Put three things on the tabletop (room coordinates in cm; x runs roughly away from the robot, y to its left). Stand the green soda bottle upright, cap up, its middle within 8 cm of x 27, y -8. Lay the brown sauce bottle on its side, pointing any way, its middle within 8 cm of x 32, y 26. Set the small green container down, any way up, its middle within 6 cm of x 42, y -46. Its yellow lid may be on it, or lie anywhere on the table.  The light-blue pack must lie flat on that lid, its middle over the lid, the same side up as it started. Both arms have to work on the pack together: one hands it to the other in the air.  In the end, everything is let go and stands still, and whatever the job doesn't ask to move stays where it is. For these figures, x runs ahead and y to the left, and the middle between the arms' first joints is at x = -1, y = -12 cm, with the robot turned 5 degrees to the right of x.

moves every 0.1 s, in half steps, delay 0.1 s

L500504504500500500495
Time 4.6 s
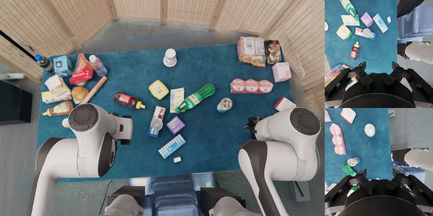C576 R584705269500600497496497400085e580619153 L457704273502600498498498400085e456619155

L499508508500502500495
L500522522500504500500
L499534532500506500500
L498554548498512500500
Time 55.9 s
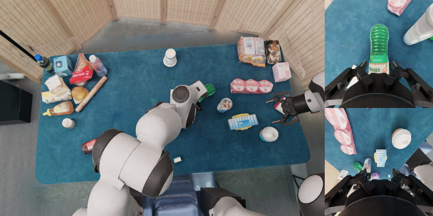C576 R622732302441580492519503402085e601620221 L545773330531593521557500418079e482640249

R509504489490500499500 L498496496
R509504489492498499500 L498496496
R509504493492498497500 L498496496
R506506499 L498496496
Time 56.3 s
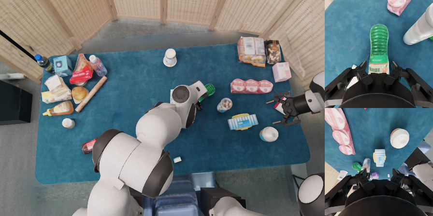C576 R622731301441580490519501402085e601620221 L545773330531593521556500417079e482640249

R504506502 L498496496
R500508504 L498496496
R500508504 L498498496
R500506504 L496498496
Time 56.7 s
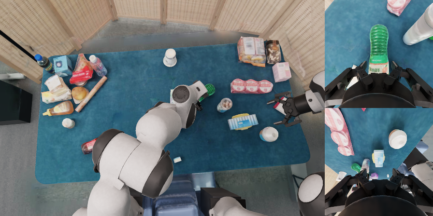C576 R623732300442581488519499402085e601620222 L546773330531593521556500417079e482640249

L496500496
L496500496
hold
hold
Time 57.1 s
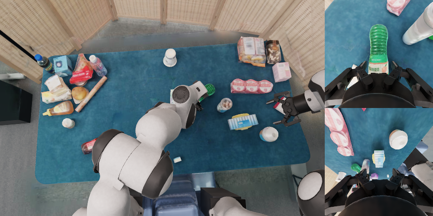C576 R623733301442581487519499402085e602621223 L545773329531593521556500417079e482640249

hold
hold
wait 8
L502500500500500500460
L502500500500500500460
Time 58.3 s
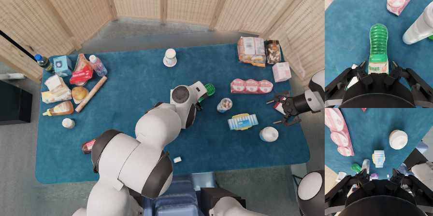C576 R623732301442581487519499402085e602621223 L545773329531593521556500417077e482640249

L502500500500500500460
L500500502500500500460
L500500502500500500460
L500500500500500500460
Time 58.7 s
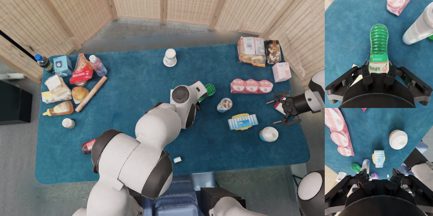C576 R623732301442581487519499402085e602621223 L545773329531593521556500417055e482640249

L500500500500500500460
L500500500500500500460
L500494500
L500490500
L496472498
L494456498
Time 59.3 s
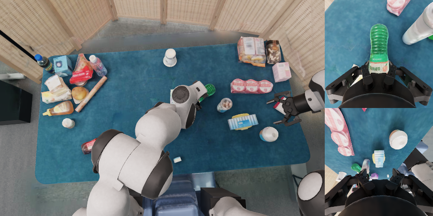C576 R623732301442581488519499402085e602621222 L545772329531593521556500417055e482639248

L491434491496498502490
L485418485492494501490
L476412474484488503490
L469412465478482504490
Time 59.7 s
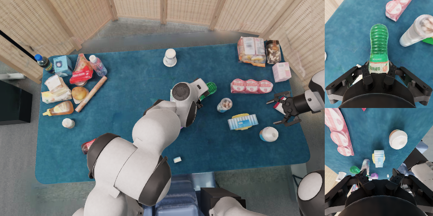C576 R623732301442581487519499402085e602621222 L545765329531593520556499417055e480635244

L462422451471476508490
L459432438465472509490
L454442426463468509490
L451448420463468511490
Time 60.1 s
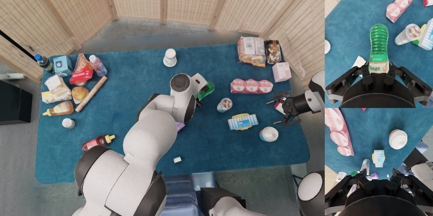C576 R623732301442581487519499402085e601621222 L540753324528596509563489423055e477627236

L447450417463466511490
L445452417461466511490
L445450419461466511490
L447450419461466511490
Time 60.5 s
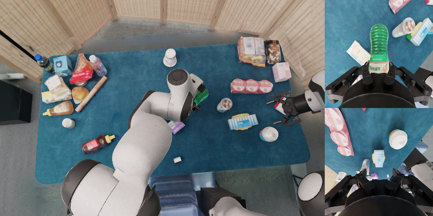C576 R623732301442581487519499402085e601621222 L533746312523597493573478436055e474622229

L449450419463466511490
L448450421463466511490
L448450421461464511490
L446450421461464511490
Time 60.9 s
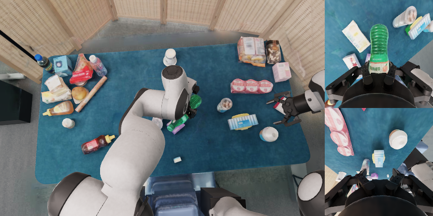C576 R623732301442581487519499402085e601621222 L526740301521595477582470451055e470618222

L446450423461464511490
L446450423463464511490
L448450423463464511490
L448450423463464511490
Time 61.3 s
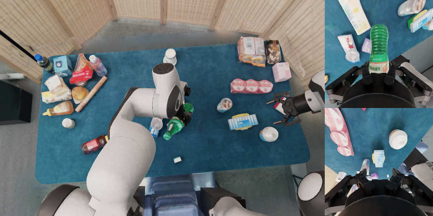C576 R623732301442581487519499402085e601621222 L519733289521590461589466470055e467615218

L448450423461466511490
L448450425461466511490
L450450426461464513490
L450452426463464513490
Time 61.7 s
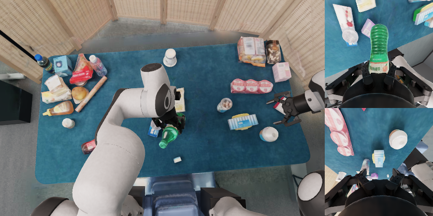C576 R623732301442581487519499402085e601621222 L512726278524581447593465490055e463614213

L450452424463464513490
L450450424461466513490
L452456426461466513490
L456460430461466513490
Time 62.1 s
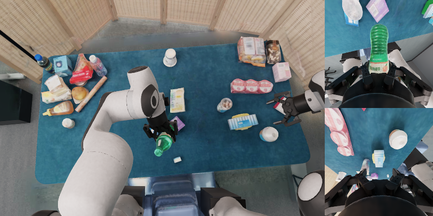C576 R623732301442581487519499402085e601621222 L505719267529571436595469509055e460612209

L463482443461464515490
L470502451461464515490
L479532466459466515490
L488556479459466515490
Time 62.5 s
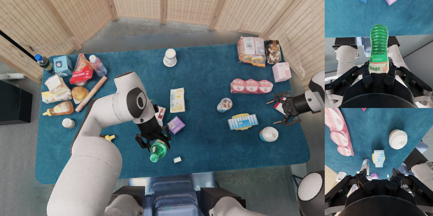C576 R623732301442581488519499402085e601621222 L499716258537560429593477528055e458612207

L495580492457468514490
L498594500455468514490
L499602506459472513490
L499600512465476513490
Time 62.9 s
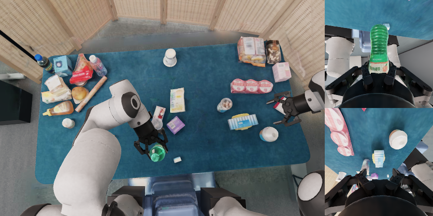C576 R623732301442581488519499402085e601621222 L499725255545547425588486545055e459614216

L499582514473482512490
L498568518481486512490
L498556522487490511490
L496548522491492511490
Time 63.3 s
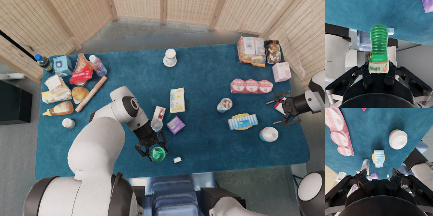C576 R623732301442581488519499402085e601621222 L499736254551538423585494553055e460619228

L496542522491492509490
L496534520493494509490
L495532518495494510490
L495532518495496508490
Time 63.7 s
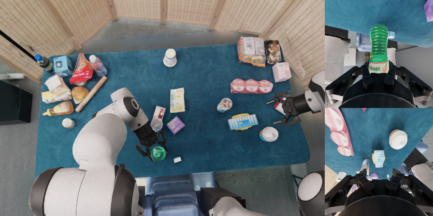C576 R623732301442581488519499402085e601621222 L499740254552537423584496554055e461621232

L495532518497496508490
L495532518497496508490
L497532516497498508490
L497528516498498506490
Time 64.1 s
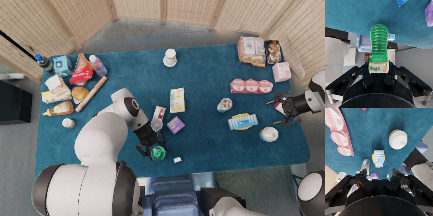C576 R623732301442581488519499402085e601621222 L499743254552537423584497555055e461622234

L497524516498498506490
L497522516498498506490
L497518514
L497518514
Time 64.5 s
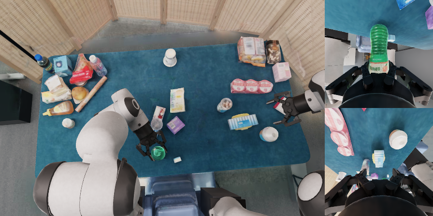C576 R623732301442581488519499402085e601621222 L499744255552537423583498555055e461623235

L497516514
L497516514
L497514512
L497510510
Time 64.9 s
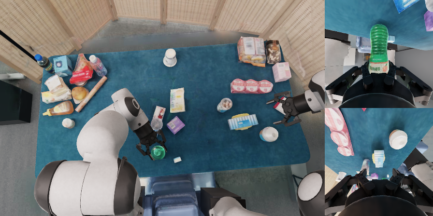C576 R623732301442581488519499402085e601621222 L499745255552537423583498555055e462624236

L498506506
hold
hold
L500496498
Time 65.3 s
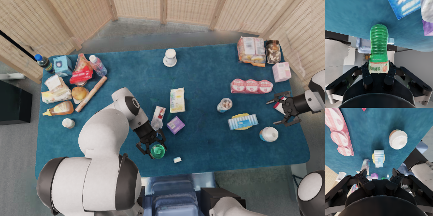C576 R623732301442581488519499402085e601621222 L498747257552537423583500556055e462625238

L500496498
L500496496
L500496496
L500496496
L500496496
L500496496
L498496498
L498496498
L498496498
L498496498
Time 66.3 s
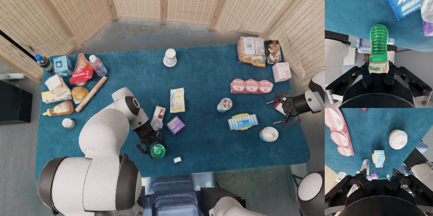C576 R623732301442581488519499402085e601621222 L499747257552537423583500556055e462625237

L498498496
L498498496
L498498496
L498500496
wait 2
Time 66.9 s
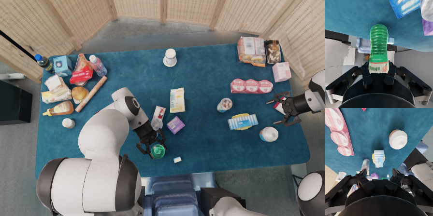C576 R623732301442581488519499402085e601621222 L499746257552538423583500556055e462625237

hold
hold
hold
L500500500500500500530
L500500500500500500530
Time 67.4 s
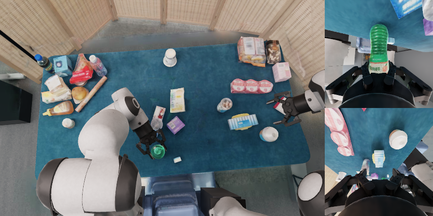C576 R623732301442581488519499402085e601621222 L498746256552537423583500556055e462625237

L500500500500500500530
L500500500500500500521
L500500500500500500512
hold
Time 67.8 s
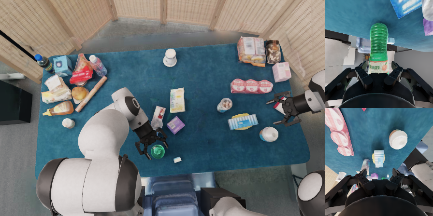C576 R623732301442581488519499402085e601621222 L498746256552537423583500556083e462624237

L498498504
L495496508
L489488517
L482482529
L474472542
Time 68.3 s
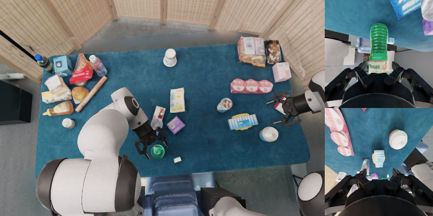C576 R623732301442581488519499402085e601621222 L498746257552537423583500556084e462624237

L468466551
L465456553
L465450553
L466440551
